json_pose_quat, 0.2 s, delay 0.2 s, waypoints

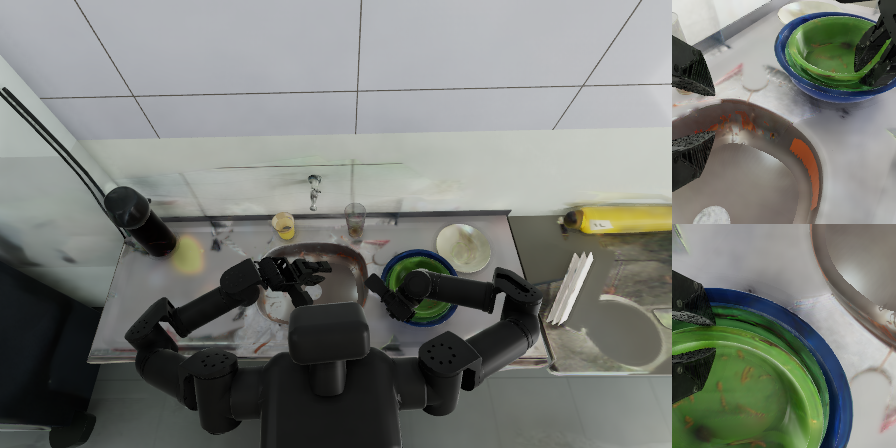R 290 -259 79, 28 -23 -93, 61 -71 35, 21. L 388 1 172, 25 -61 -75, -37 66 -66, 34. Camera -82 -21 1329, 50 -2 -87, -6 -100 -1
{"right": {"position": [0.290, -0.259, 0.079], "rotation": [0.158, 0.921, 0.345, 0.092], "gripper": 0.021}, "left": {"position": [0.388, 0.001, 0.172], "rotation": [0.054, -0.224, 0.908, -0.348], "gripper": 0.034}}

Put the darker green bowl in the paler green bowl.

{"right": {"position": [0.284, -0.257, 0.099], "rotation": [0.152, 0.921, 0.347, 0.092], "gripper": 0.038}, "left": {"position": [0.389, 0.002, 0.172], "rotation": [0.049, -0.226, 0.910, -0.344], "gripper": 0.035}}
